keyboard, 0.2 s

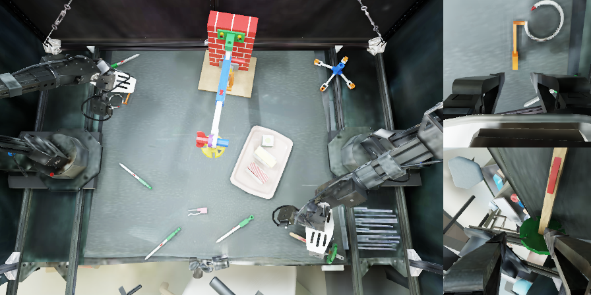R 294 807 -107, 18 77 -61, 43 50 75, 35. L -312 820 417, 4 96 28, -97 -3 26, 32. Camera 877, 1 97 23, 100 -1 0

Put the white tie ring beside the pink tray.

L> a2 f6 k1 x1
